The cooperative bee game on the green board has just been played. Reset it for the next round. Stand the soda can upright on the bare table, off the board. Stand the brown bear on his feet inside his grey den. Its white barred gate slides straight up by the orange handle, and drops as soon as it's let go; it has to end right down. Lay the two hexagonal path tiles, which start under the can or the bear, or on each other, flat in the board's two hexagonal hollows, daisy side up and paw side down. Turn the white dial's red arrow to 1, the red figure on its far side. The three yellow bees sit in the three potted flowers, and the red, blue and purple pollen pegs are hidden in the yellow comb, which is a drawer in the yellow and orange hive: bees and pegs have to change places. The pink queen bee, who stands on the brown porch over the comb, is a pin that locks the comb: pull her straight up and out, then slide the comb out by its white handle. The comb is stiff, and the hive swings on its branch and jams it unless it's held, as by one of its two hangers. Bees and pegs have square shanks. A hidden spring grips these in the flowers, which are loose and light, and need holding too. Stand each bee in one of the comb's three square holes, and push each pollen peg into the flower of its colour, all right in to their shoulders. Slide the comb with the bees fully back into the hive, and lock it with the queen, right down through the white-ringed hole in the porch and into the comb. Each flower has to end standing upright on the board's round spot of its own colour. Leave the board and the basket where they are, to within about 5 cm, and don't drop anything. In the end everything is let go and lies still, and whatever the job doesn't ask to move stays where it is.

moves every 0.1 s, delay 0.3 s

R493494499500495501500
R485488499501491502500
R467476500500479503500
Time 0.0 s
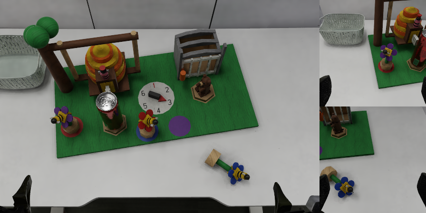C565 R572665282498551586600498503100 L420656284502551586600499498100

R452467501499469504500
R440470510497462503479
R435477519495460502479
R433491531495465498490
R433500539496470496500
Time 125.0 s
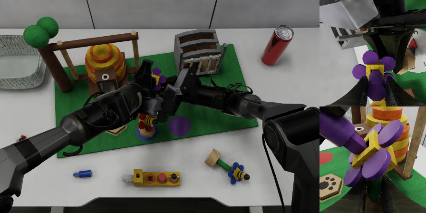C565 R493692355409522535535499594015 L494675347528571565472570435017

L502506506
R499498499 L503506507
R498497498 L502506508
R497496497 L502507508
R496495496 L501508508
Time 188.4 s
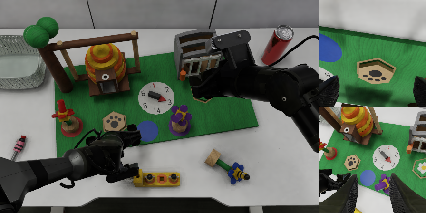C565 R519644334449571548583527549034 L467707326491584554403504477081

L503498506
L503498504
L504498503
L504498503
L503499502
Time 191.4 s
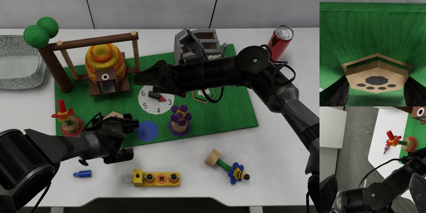C565 R491650333409540508541588523081 L465718338490581558401501483059

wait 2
L500497500
L500494500
L500486500
L500478499
L505476497499496491490
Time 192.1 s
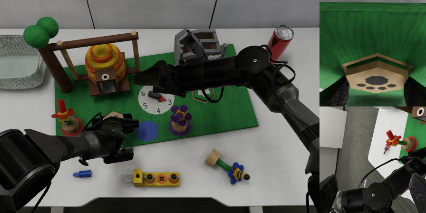C565 R491650333409540508541588523081 L465718338490581558401500484059

L508478494498492483490
L516484490495487471490
L521489487492483462490
L525488485490480456490
L528484486490478453490
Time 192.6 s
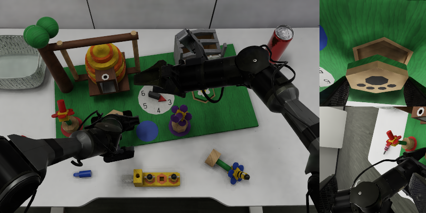C565 R491650333409540508541588523081 L468710337498583556403513478059

L528475489490478451490
L528469492490478451490
L525460495491479450490
L523453497491479450490
L518445500492480450490
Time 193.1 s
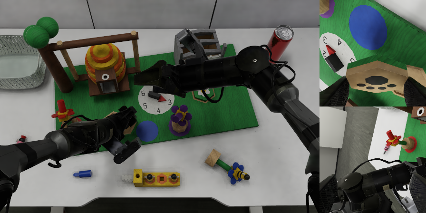C565 R491650333409540508541588523081 L477705332534581548437558449059

L514440502492481449490
L508433503493482448490
L502428503494484447490
L494425502496486448490
L489424502497487450490
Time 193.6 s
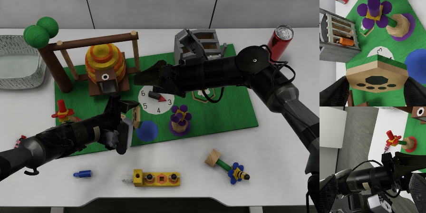C565 R491650333409541508541588523081 L483686332566553554499572430059

L487437500499491460490
L487450499500494469490
L491469499501496481490
L495481498501498489490
L497488499501499493490
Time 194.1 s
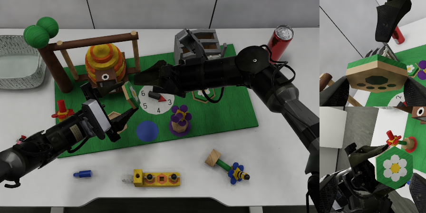C565 R491650333409541508541588523081 L480662333576514564549553431059

L498491498500499495490
L498491498500499496490
L498492499500499496490
L498494499501499497490
L499497499
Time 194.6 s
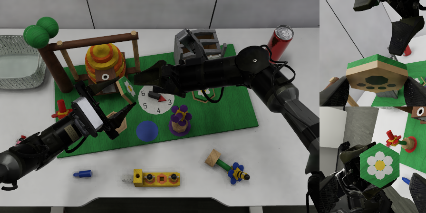C565 R491650333409541508541588523081 L479658333576509565553550431059

L499497499
L500498500
hold
hold
hold
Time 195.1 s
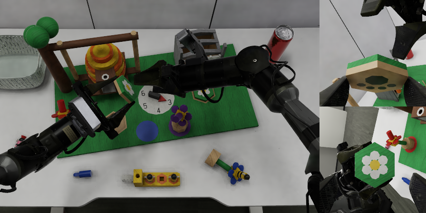C565 R491650333409540508541588523081 L479657333575506566555548432059

R497502500
R494503500
R488506501
R482507502
R477508504500501501500
R476506506
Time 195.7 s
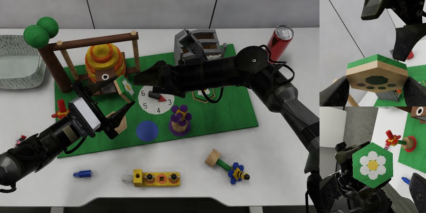C565 R490651333409541506541588522081 L479657333575506566555549432059

R481503507502502501500
R485500506503502501500
R491497506503502501500
R495495505503501501500
R497494505503501501500
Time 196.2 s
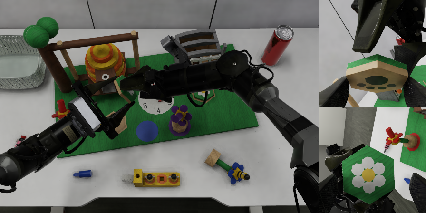C565 R482656333409541505541589520081 L479657333575506566555549432059

R497494505503501501500
R498495504503501501500
R498495504503501501500
R498496503503501500500
R498497502
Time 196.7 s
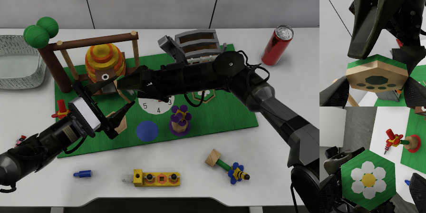C565 R481656334409541506541589520081 L479657333575506566555549432059

R499498501501501500460
R500499500501500500460
R501499500501500500460
R501500500500500500460
R501500500500500500460
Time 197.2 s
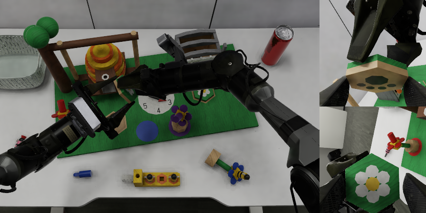C565 R481655334409540507541589521059 L479657333575507566555549432059

R501500500500500500460
hold
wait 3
L500500500500500500523
L500500500500500500523
L500500500500500500518
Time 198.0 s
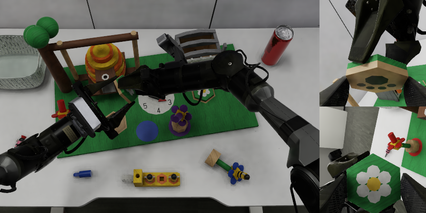C565 R481655334409540507541589521059 L479657333575507566555549432059

hold
hold
hold
hold
L497500497
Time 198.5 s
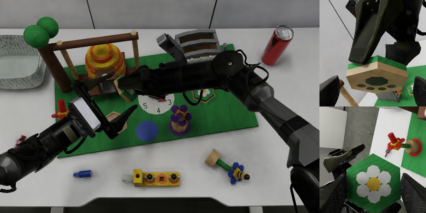C565 R481655334409540507541589522059 L479657333575506566555549432081

L494500495
L487500489
L482503482
L480503477
L480503476
L485503480
L490504484498502500500
R497509501504498497490 L488502492498498501500
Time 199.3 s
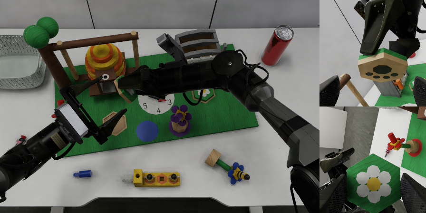C565 R481655334409540507541589522059 L471655328574505567557549434081

R494518501508495493490 L483500499498494502500
R487539503518489486490 L468497508498485503500
R481556505526484480490 L454497514496478505500
R477569506532480476490 L445496518496473505500
R476574507535478474490 L441495519496470504500
